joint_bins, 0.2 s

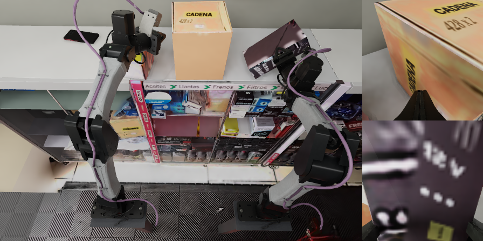R joints -13 97 72 20 -15 47, 531 -353 119, 100 4 -8, -3 -66 -75, 61. L joints -9 110 119 -28 28 7, 537 117 192, 75 -59 -30, -61 -79 4, 0. Camera -116 37 643, 54 1 -84, 2 -100 0

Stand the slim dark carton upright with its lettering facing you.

126 138 145 120 126 101 57 128 128 128 128 128 128 0
